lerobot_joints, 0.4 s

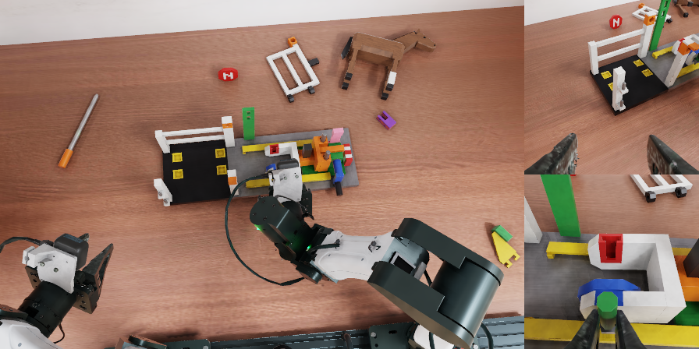R joints 51 107 39 28 40 28, 334 -8 64, 87 4 -49, 6 -100 2, 9. L joints 66 61 44 -79 64 97, 190 308 218, 80 -40 -45, -44 -90 1, 40. Camera 49 61 910, 33 -4 -94, -8 -100 1
{"right_j1.pos": 50.5, "right_j2.pos": 107.1, "right_j3.pos": 38.5, "right_j4.pos": 28.4, "right_j5.pos": 40.5, "right_j6.pos": 28.0, "right_grip.pos": 9, "left_j1.pos": 66.5, "left_j2.pos": 60.8, "left_j3.pos": 44.2, "left_j4.pos": -79.5, "left_j5.pos": 63.5, "left_j6.pos": 96.8, "left_grip.pos": 41}

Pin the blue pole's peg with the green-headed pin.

{"right_j1.pos": 50.5, "right_j2.pos": 107.3, "right_j3.pos": 38.5, "right_j4.pos": 28.7, "right_j5.pos": 40.6, "right_j6.pos": 28.5, "right_grip.pos": 22, "left_j1.pos": 66.5, "left_j2.pos": 60.8, "left_j3.pos": 44.2, "left_j4.pos": -79.5, "left_j5.pos": 63.5, "left_j6.pos": 96.8, "left_grip.pos": 41}
